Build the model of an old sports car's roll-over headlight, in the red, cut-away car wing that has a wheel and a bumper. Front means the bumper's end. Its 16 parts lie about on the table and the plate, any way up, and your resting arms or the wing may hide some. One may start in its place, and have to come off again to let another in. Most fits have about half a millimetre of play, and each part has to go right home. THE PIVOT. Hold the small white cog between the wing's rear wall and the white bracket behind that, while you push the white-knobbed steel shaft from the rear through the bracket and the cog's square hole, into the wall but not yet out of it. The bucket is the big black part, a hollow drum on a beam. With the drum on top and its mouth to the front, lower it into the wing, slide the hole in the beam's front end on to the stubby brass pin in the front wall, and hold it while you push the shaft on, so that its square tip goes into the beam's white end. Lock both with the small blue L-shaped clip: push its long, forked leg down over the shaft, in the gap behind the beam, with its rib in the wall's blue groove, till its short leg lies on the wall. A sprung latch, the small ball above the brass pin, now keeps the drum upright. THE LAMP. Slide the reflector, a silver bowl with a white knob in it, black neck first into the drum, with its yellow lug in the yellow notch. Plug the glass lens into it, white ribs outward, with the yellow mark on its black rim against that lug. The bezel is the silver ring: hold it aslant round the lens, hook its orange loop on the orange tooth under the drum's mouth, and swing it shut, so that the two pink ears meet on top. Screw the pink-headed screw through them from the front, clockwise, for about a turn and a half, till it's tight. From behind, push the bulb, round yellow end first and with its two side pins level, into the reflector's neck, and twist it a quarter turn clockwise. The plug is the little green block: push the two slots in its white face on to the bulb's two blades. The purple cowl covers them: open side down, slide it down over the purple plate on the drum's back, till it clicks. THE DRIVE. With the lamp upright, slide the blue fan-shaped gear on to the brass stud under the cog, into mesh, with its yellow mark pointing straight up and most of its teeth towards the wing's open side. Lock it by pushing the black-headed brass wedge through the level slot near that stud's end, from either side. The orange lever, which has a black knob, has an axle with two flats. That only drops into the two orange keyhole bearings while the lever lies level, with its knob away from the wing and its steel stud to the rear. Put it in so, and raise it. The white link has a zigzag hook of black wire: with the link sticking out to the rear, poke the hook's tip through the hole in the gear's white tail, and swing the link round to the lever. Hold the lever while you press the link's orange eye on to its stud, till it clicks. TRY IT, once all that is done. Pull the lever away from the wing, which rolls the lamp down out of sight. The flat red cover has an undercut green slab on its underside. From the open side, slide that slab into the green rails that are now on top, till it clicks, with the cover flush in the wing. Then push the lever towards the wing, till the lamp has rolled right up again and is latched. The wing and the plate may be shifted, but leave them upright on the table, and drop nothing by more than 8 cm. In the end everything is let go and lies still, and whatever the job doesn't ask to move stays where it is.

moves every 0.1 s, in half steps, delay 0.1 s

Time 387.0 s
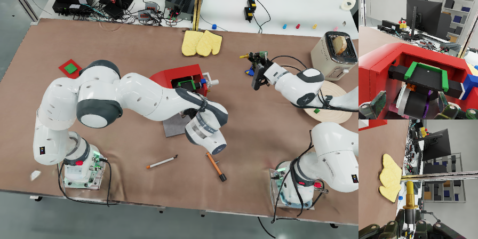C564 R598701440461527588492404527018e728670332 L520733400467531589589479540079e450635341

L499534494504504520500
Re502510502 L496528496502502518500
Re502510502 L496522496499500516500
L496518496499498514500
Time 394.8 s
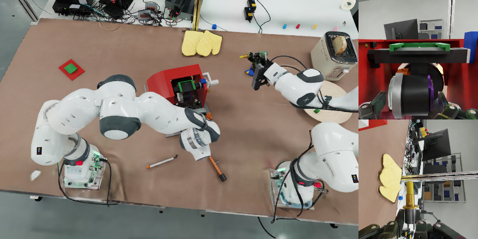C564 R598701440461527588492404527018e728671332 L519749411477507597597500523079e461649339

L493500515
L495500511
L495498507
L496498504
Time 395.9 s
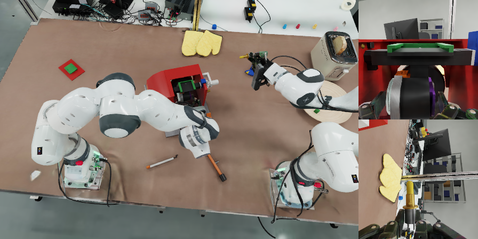C564 R598701440461528588492404527018e728671332 L518749413477508597597499523079e460649340

hold
hold
hold
hold
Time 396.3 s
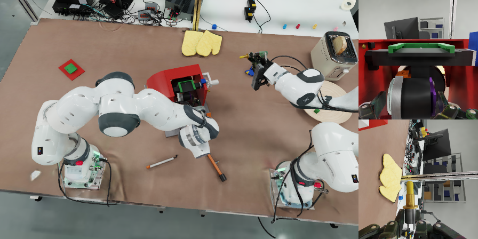C564 R598701440461528588492404527018e728671332 L518749413477509597597499523079e460648340

hold
hold
L500500502502500502460
L500502502502500502460
L502500498496500500460
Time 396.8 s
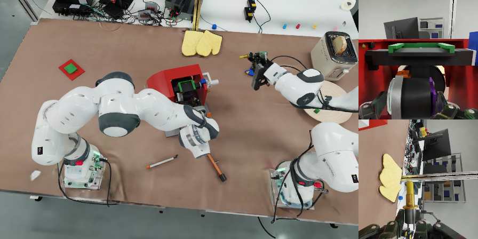C564 R598701440461527588492404527018e728671332 L518749413477509597597499523068e460648340

L503500492490498499460
L503500490484498497460
L505500486480498498460
L504498482472498497490
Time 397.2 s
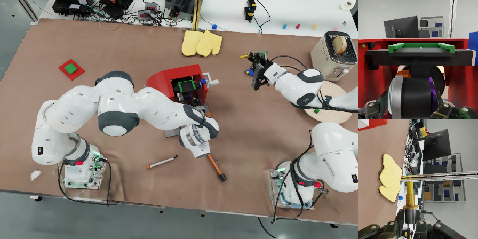C564 R598701440461527588492404527018e728671332 L518749412478511597597499523068e459647341

L506496477465498495490
L508494473461498496490
L507494471459500494490
L507492469459500494490
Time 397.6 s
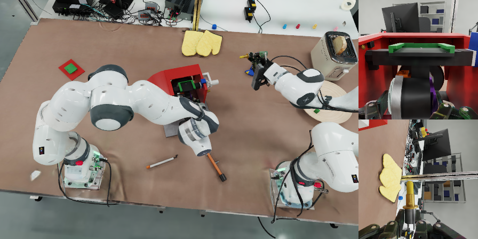C564 R598701440461527588492404527018e728671332 L519748410478524594597498523068e455641343

L507490469459500494490
L507486469459500494490
L507484469459500496490
L507482469459500496490
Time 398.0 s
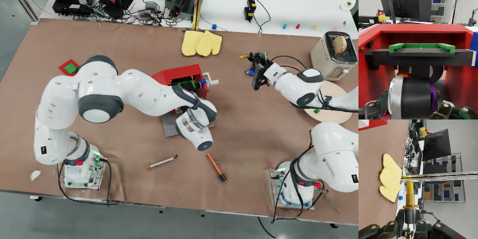C564 R598701440461527588492404527018e728671332 L519747407480542588597498523068e448633345

L507480469459500496490
L507478471459500494490
L507476471461500494490
L507474471461500494490
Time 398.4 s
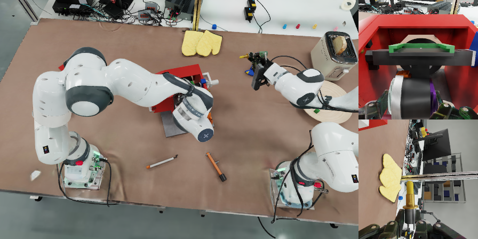C564 R598701440461527588492404527018e728671332 L520746404482558579597499523068e442627348

L508472473461500494490
L508468473461500494490
L508466473461502494490
L508464475461502494490
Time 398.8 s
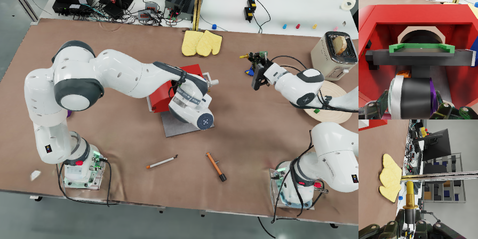C564 R598701440461527588492404527018e728671332 L520744402485574565597499524068e435622350

L508462477463502493490
L506460479463502493490
L506458479463502493490
L506456481463502493490
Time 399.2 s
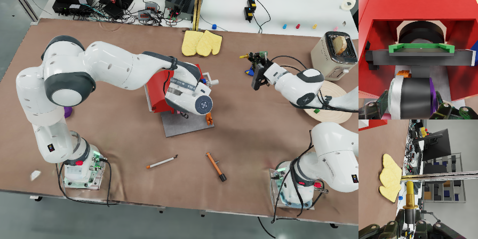C564 R598701440461527588492404527018e728671332 L521742400488585551597500524068e429619351

L506454483463502491490
L507452485463502491490
L507450487465502491490
L507448491465502491490
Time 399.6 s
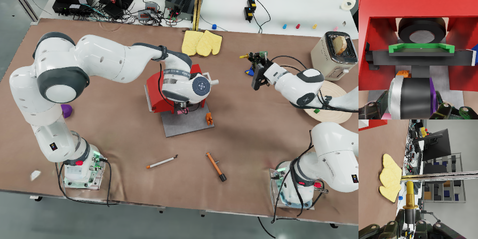C564 R598701440461527588492404527018e728671332 L521739399491593534597501524068e425617352

L505446493465502491490
L506444495465502491490
L506442499465502491490
L504442502465502491490
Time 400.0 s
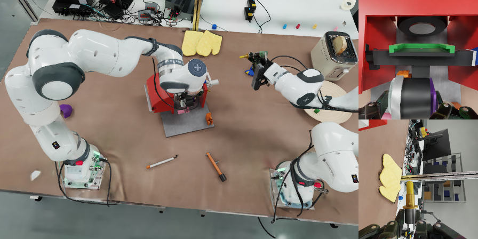C564 R598701440461527588492404527018e728671332 L521737398495598520597500524068e422616353

L505440506465502491490
L503440508465502491490
L503440510463502493490
L503438514463502493490
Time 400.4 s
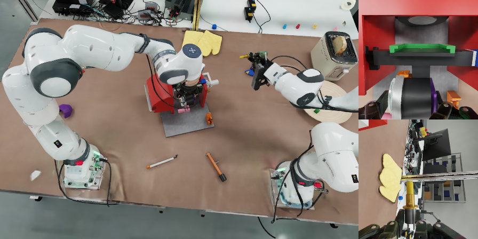C564 R598701440461527588492404527018e728671332 L521734397500600503597499524068e420616355

L502438518463502493490
L502440520463502493490
L500442524461504494490
L500444526461504492490
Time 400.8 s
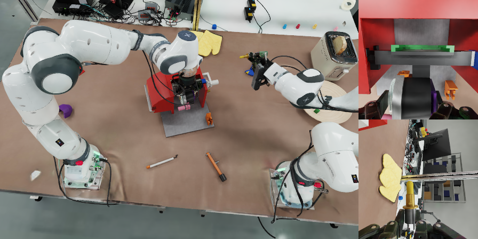C564 R598701440461527588492404527018e728671332 L521729398505599484597500525068e419616358

L499446528461504492490
L499450530461504492490
L499452532461504492490
L497454536459504492490
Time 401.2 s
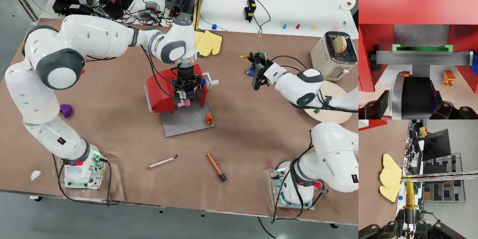C564 R598701440461527588492404527018e728671332 L521726399508595469597500525068e419618362

L498456538459504492490
L498458540459504490490
L496460541459504490490
L496464543459504488490
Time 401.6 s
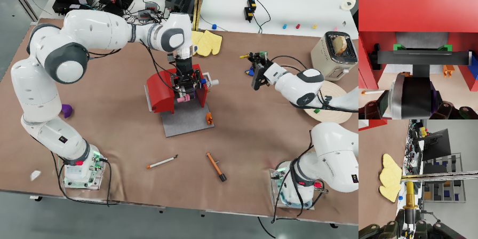C564 R598701440461527588492404527018e728671332 L520723401511588453597501525068e420621368

L496466545459504488490
L496470545459504488490
L494472549461504488490
L495474551461504488490
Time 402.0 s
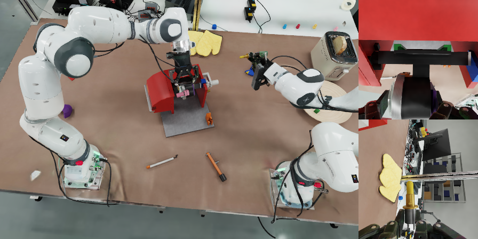C564 R598701440461527588492404527018e728671332 L520721403514577438597502524068e421626376

L495476551461502488490
L493480553461502488490
L493482553460502486490
L493486551467502487490
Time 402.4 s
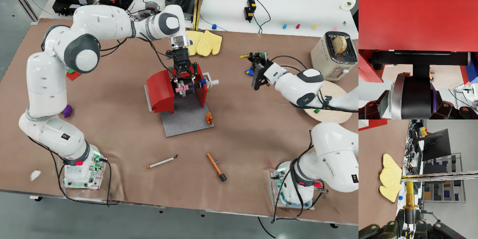C564 R598701440461527588492404527018e728671332 L519719406517564425597502524068e422633384

L494488549471502489490
L494490549475502488490
L494492547477502488490
L494494549483502490490
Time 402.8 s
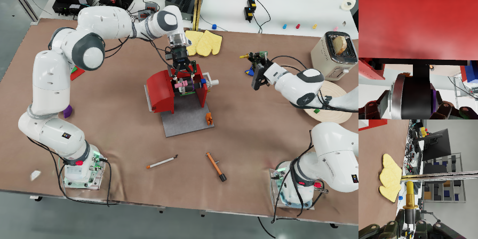C564 R598701440461527588492404527018e728671332 L518718408519552417597503523068e423640391

L494496549489502491490
L495496551493500493490
L493496553497500494490
L493498551497500494490
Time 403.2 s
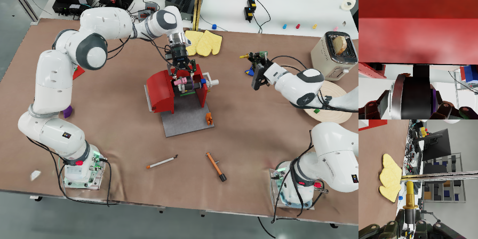C564 R598701440461527588492404527018e728671332 L518718410519548414597503523068e423643393

L495498551
L494498549
L494498545
L496498541
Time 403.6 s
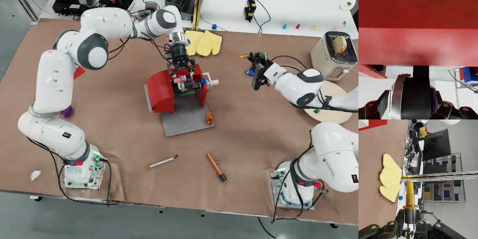C564 R598701440461527588492404527018e728671332 L518718411519547414597502523068e423645394

L497498534
L499498528
L500498522
L502498520
L501498516
L501498516
L501498516
L501498516
L501498516
L501498516
L501498516
L501498516
L501498516
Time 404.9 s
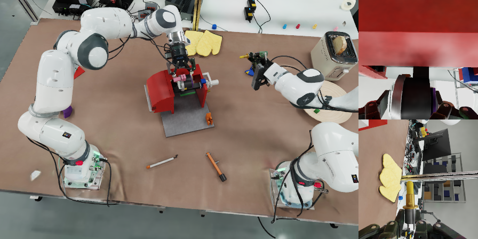C564 R598701440461527588492404527018e728671332 L518718412519547414597502523068e423645395

L501498514
L503498514
L503498512
L503496510
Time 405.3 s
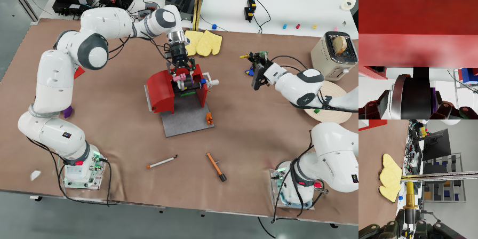C564 R598701440461527588492404527018e728671332 L517718412519547414597502523068e423645395

L503496510
L503496508
L503496508
L503496508
L503496508
L503496508
L503496508
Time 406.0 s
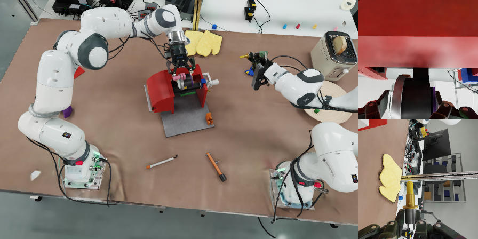C564 R598701440461527588492404527018e728671332 L517718413520547414597501523068e423646395

L505496506
L505496506
L504496504
L504496504
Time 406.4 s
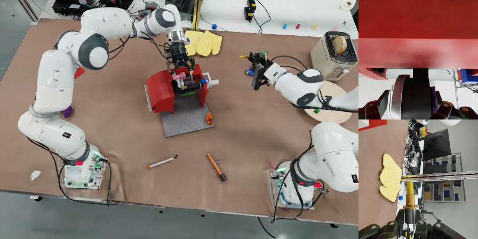C564 R598701440461527588492404527018e728671332 L517718413520547414597501523068e423646395

L504496502
L504496502
L504496502
L504496502
L504496502
L504496502
L504496502
L504496500
L504496500
